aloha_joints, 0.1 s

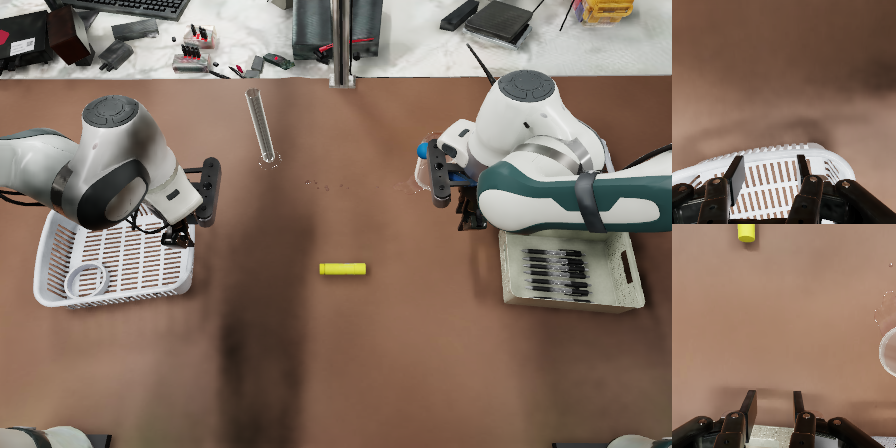R joints -5 10 38 -129 -9 136 -52, 449 -232 159, 0 0 -100, 100 0 0, 33. L joints -15 -1 -14 -142 1 142 61, 418 310 148, 0 1 -100, -100 -2 0, 47. Camera 8 -1 937, 48 2 -88, 2 -100 -2
[-0.259, -0.011, -0.238, -2.481, 0.014, 2.476, 1.064, 0.54, -0.088, 0.181, 0.664, -2.244, -0.161, 2.381, -0.903, 0.38]

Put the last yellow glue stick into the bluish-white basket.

[-0.200, -0.096, -0.170, -2.556, -0.014, 2.468, 1.217, 0.54, 0.019, 0.264, 0.676, -2.177, -0.236, 2.372, -0.738, 0.37]
